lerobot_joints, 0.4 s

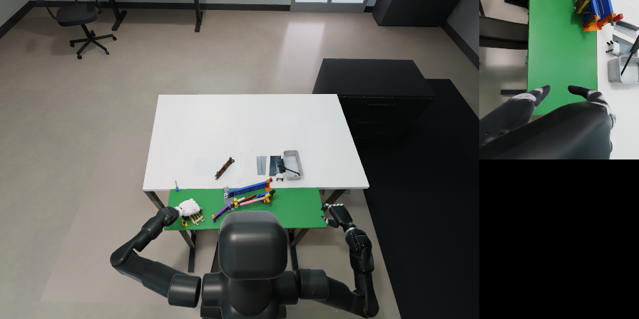R joints 11 -49 -32 -33 -15 5 45, 314 -376 171, 38 42 -82, 91 -2 41, 23, tips 2 91 166, 2 134 185, -10 96 122, -27 101 119, -48 106 117. L joints -33 62 -46 -8 30 -14 -26, 388 251 14, -1 -1 -100, 61 -79 0, 59, tips -5 89 166, -4 163 173, 7 110 114, 24 113 115, 42 111 114. Camera -88 40 1249, 56 -3 -83, -4 -100 1
{"right_j1.pos": 10.8, "right_j2.pos": -49.0, "right_j3.pos": -32.3, "right_j4.pos": -33.0, "right_j5.pos": -14.8, "right_j6.pos": 4.6, "right_j7.pos": 44.9, "right_grip.pos": 25, "right_thumb_x.pos": 2.5, "right_thumb_y.pos": 91.0, "right_thumb_z.pos": 166.5, "right_index_x.pos": 1.6, "right_index_y.pos": 134.3, "right_index_z.pos": 184.8, "right_middle_x.pos": -10.4, "right_middle_y.pos": 95.9, "right_middle_z.pos": 121.6, "right_ring_x.pos": -27.3, "right_ring_y.pos": 101.2, "right_ring_z.pos": 119.3, "right_little_x.pos": -47.8, "right_little_y.pos": 105.9, "right_little_z.pos": 117.5, "left_j1.pos": -32.9, "left_j2.pos": 61.7, "left_j3.pos": -45.7, "left_j4.pos": -8.3, "left_j5.pos": 30.1, "left_j6.pos": -14.4, "left_j7.pos": -26.1, "left_grip.pos": 62, "left_thumb_x.pos": -5.3, "left_thumb_y.pos": 88.9, "left_thumb_z.pos": 166.3, "left_index_x.pos": -3.9, "left_index_y.pos": 162.6, "left_index_z.pos": 173.1, "left_middle_x.pos": 6.6, "left_middle_y.pos": 109.7, "left_middle_z.pos": 114.2, "left_ring_x.pos": 24.3, "left_ring_y.pos": 112.5, "left_ring_z.pos": 115.4, "left_little_x.pos": 42.3, "left_little_y.pos": 110.6, "left_little_z.pos": 113.6}

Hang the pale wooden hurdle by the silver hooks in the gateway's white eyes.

{"right_j1.pos": 10.8, "right_j2.pos": -49.0, "right_j3.pos": -32.3, "right_j4.pos": -33.0, "right_j5.pos": -14.8, "right_j6.pos": 4.6, "right_j7.pos": 44.9, "right_grip.pos": 29, "right_thumb_x.pos": 2.5, "right_thumb_y.pos": 91.2, "right_thumb_z.pos": 166.4, "right_index_x.pos": 1.6, "right_index_y.pos": 133.9, "right_index_z.pos": 184.8, "right_middle_x.pos": -10.4, "right_middle_y.pos": 95.9, "right_middle_z.pos": 121.6, "right_ring_x.pos": -27.3, "right_ring_y.pos": 101.2, "right_ring_z.pos": 119.3, "right_little_x.pos": -47.8, "right_little_y.pos": 105.9, "right_little_z.pos": 117.5, "left_j1.pos": -33.6, "left_j2.pos": 61.9, "left_j3.pos": -48.2, "left_j4.pos": -7.5, "left_j5.pos": 30.6, "left_j6.pos": -13.6, "left_j7.pos": -24.3, "left_grip.pos": 68, "left_thumb_x.pos": -5.3, "left_thumb_y.pos": 89.0, "left_thumb_z.pos": 166.3, "left_index_x.pos": -3.9, "left_index_y.pos": 162.3, "left_index_z.pos": 173.1, "left_middle_x.pos": 6.6, "left_middle_y.pos": 109.7, "left_middle_z.pos": 114.2, "left_ring_x.pos": 24.3, "left_ring_y.pos": 112.5, "left_ring_z.pos": 115.4, "left_little_x.pos": 42.3, "left_little_y.pos": 110.6, "left_little_z.pos": 113.6}
